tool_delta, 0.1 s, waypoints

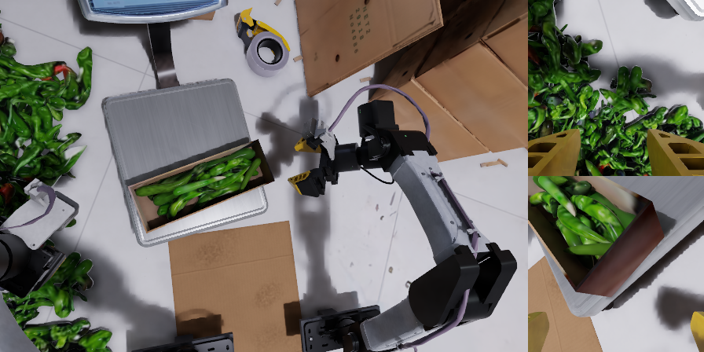R 248 667 108, -75 66 -4, 32 42 85, 89. L -216 583 -55, -1 100 0, 84 0 -55, 44. Camera 851, 25 96 11, 97 -25 0

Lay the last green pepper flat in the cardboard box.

R487509498504503502504 L501500500500500502499
